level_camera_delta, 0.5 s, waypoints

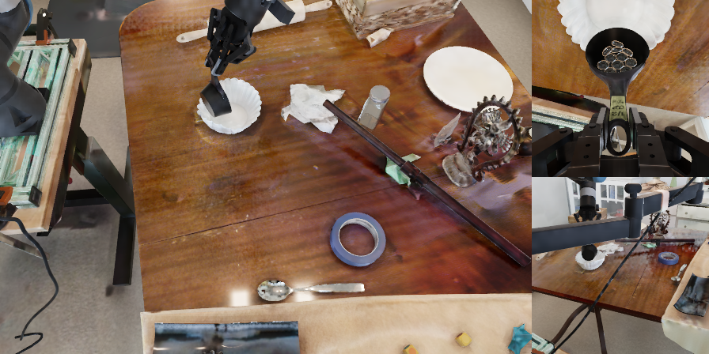R -99 544 540, -51 79 -35, 56 -1 -83, 20. Camera 738, 0 89 46, 100 0 0

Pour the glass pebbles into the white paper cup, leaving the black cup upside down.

R532509522483500526480
